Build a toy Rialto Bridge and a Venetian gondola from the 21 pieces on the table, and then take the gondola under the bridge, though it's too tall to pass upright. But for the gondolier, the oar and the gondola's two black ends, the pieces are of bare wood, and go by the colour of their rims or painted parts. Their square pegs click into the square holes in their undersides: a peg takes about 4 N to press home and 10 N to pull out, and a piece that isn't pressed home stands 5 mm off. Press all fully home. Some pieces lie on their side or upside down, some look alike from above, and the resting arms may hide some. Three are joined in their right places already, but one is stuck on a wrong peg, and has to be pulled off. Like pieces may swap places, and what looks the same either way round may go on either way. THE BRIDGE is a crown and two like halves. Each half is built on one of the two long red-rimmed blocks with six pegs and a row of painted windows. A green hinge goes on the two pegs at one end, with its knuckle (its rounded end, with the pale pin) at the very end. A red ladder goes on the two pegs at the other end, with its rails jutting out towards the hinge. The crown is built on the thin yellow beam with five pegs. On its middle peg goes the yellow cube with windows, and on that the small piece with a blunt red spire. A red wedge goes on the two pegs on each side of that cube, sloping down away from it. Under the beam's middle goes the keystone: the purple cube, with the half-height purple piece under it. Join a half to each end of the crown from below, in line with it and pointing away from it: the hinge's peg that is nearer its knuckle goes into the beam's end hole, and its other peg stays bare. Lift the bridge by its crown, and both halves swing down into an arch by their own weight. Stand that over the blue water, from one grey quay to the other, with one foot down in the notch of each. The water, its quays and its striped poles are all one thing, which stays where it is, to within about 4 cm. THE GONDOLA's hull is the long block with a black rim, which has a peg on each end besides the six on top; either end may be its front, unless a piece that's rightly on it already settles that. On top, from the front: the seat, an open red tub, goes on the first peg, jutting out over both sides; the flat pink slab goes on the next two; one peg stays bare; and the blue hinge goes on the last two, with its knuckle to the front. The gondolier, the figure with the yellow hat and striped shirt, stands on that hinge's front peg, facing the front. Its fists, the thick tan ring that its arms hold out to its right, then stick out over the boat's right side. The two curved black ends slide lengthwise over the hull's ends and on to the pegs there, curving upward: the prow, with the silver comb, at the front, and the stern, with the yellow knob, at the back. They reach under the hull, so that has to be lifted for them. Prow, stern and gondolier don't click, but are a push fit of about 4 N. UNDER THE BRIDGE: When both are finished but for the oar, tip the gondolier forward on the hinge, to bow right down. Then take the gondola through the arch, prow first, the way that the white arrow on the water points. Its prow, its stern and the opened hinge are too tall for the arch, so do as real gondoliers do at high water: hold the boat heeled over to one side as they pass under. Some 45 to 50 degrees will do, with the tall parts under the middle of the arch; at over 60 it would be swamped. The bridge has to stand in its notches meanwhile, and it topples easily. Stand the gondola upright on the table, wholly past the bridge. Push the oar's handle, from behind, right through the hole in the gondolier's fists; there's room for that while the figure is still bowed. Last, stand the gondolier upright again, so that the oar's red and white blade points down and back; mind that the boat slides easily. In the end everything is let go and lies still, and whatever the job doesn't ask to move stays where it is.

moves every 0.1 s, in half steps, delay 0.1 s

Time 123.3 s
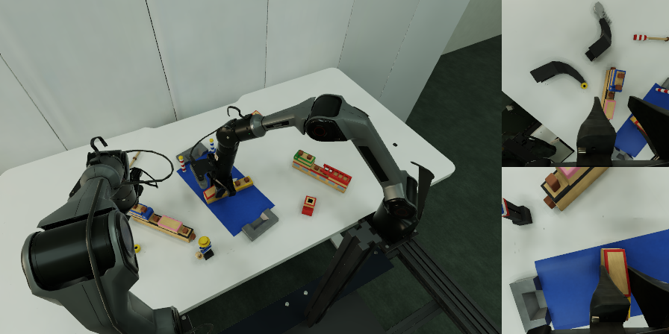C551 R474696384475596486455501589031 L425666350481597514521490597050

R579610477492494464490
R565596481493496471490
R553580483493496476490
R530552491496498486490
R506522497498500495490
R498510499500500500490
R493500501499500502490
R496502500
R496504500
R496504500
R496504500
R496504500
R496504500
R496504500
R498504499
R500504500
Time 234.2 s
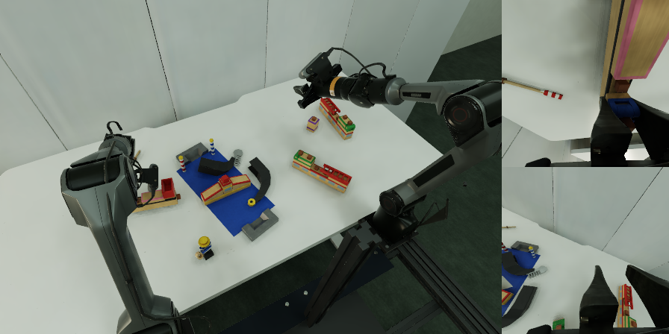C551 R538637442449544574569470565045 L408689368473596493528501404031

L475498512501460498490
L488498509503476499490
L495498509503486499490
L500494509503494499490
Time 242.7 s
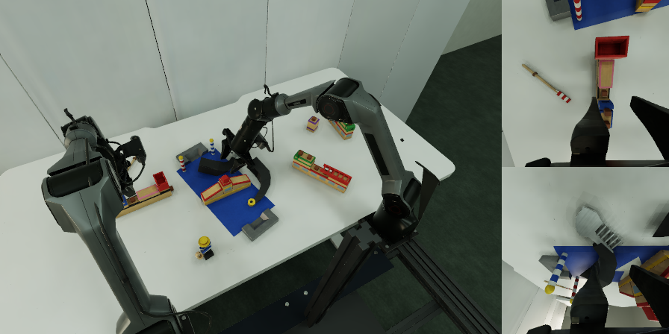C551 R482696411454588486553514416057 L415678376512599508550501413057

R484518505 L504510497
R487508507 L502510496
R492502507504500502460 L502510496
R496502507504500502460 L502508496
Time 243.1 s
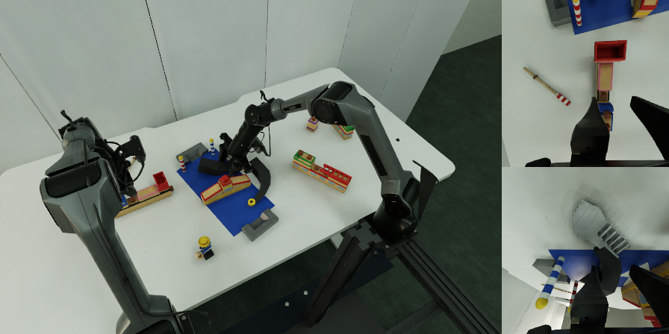C551 R480700411454588487553515416050 L416678376514599509550501413057

R499502506504500502460 L501508498
R500502504502500501468 L501508498
R500502504502500501468 L501508498
R500502504502500501468 L501508498
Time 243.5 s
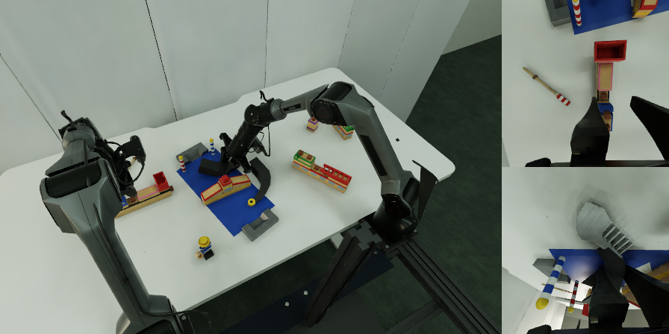C551 R479700411454588487553515416032 L416678376514599509549501413057

R500494504 L501508498
R500488504 L501508498
R500476504 L501506498
R499466506 L501504498
R501460507
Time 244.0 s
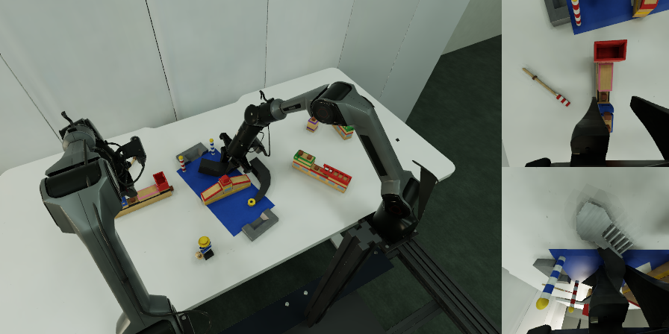C551 R479699411454588486552514416032 L416679376514599509549501413057

R500458509505498503490
R498468508505498503490
R498478508
R501484507
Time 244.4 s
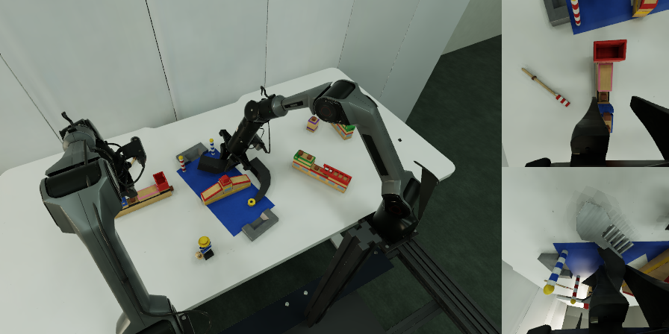C551 R479696411453587486552515416032 L416679376514599509549501413057

R501484507
R501484507
R501484507
R501486507
R501486507
R500488504
R500490504
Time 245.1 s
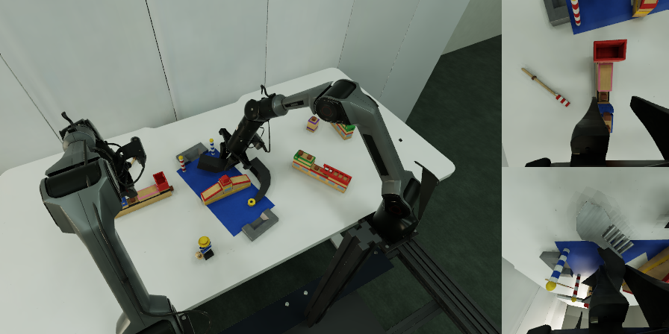C551 R479695411453587487552515416032 L416679376514599509549501413057

R500492504
R500492504
R500492504
R500492504
R500492504
R500492504
R501494503
hold
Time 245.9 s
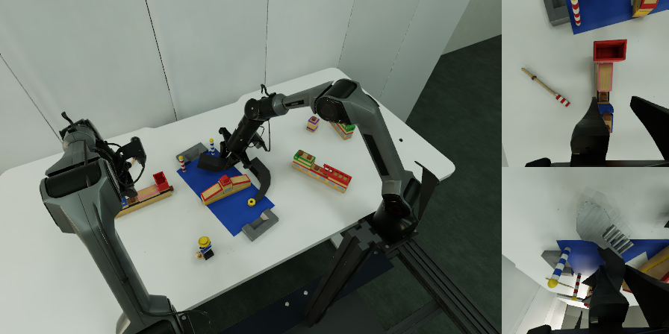C551 R479694412453587488552516416032 L416679376514599509549501413057

hold
hold
hold
R511494508503500499490 L500506500
R524488515505498498490 L500512500
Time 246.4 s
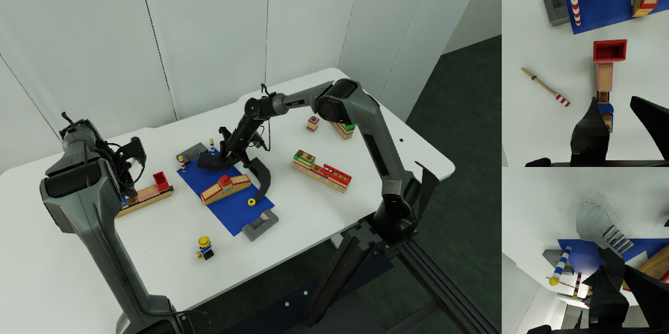C551 R479693412453587488552517416032 L416679376514599509549501413057

R553474531512494495490 L501526503
R577462547519492494490 L503538504
R600448564526488494490 L506552506
R611438572531484494490 L508560507
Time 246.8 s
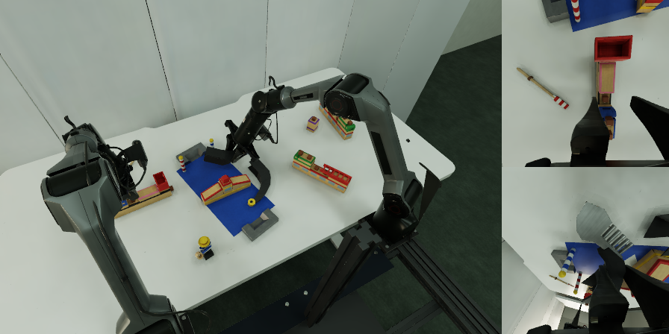C551 R489686418455589494556523420032 L416685376515599509549501413057

R598432567535472494490 L507560508
R580428558539462496490 L509558509
R545426538546444500490 L509546509
R519426524548432504490 L510538508
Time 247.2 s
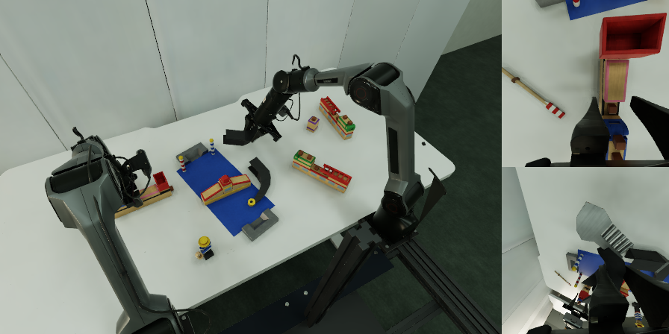C551 R502673428456589504569538439032 L416695377514599509550501413057

R498428512553422504490 L508524507
R486430508554416502490 L509514505
R480432507555414503490 L507506504499502502460
R477434504556412501490 L507504504499502502460
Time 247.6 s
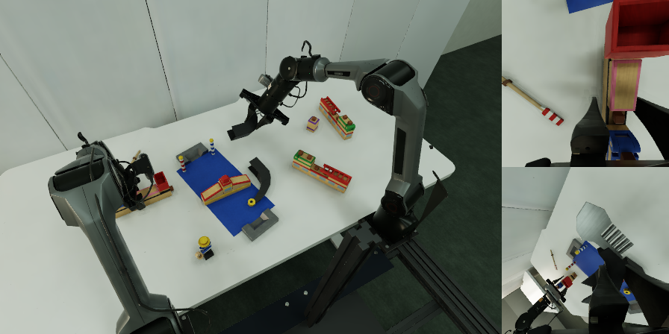C551 R501662429451587508586550488032 L416698377514599510550501413044

R478442502557412499490 L508494502498502499460
R478446499557412499490 L508484502498500499470
R477458492553418499490 L521468503497496496470
R475468487548426499490 L535454503496492491470
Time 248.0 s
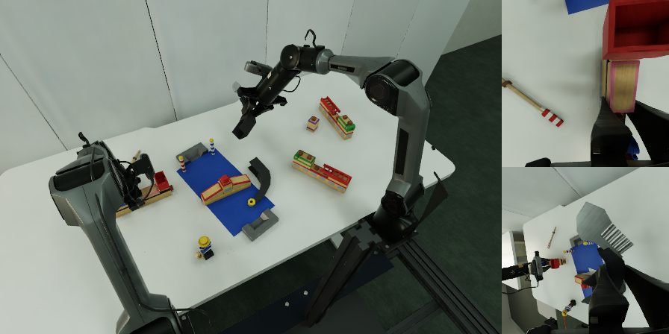C551 R499654430447585509581546537032 L417698377514599509550501413031

R476482482537442500490 L560440503493482483490
R477492480527456501490 L580432507494474478490
R480496482514476503490 L600432509493466471490
R483500486507488504490 L613436507490462467490
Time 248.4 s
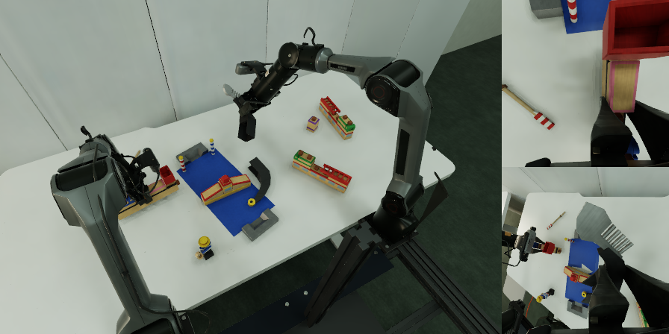C551 R496652427446584508564535568032 L426691377522597507558492419031

R487500491 L620442502488460464490
R490500497 L621444500486460463490
R491496500 L621444500488460464490
R490496501 L621444500488460464490
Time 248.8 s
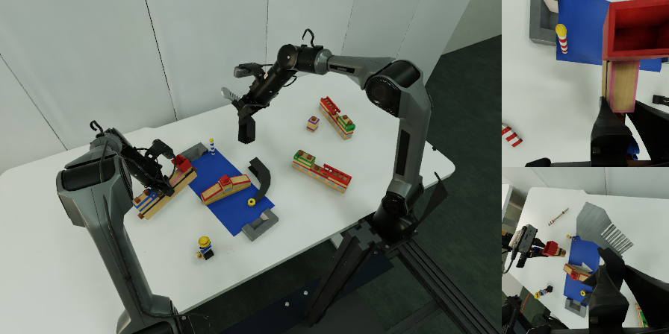C551 R496652425446584507562534571032 L444684377538592507572475435031

R490496501 L622442503488458464490
R490496501 L622442503488458464490
R490496501 L619442503489458462490
R490496501 L617442507491458463490
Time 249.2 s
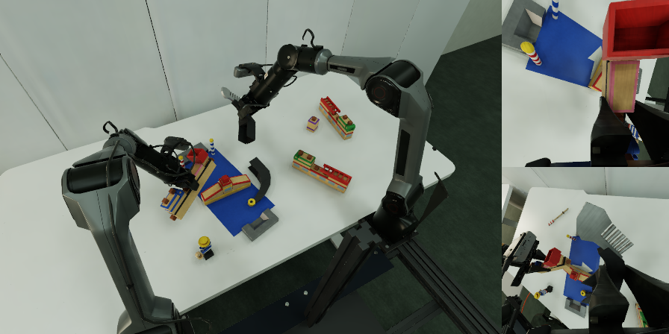C551 R495652425446584507561534571032 L463677377553584511578456455031

R493498501 L616442509491458463490
R496500500 L616442509490458465490
L607444508490462467490
L596448507491466470490
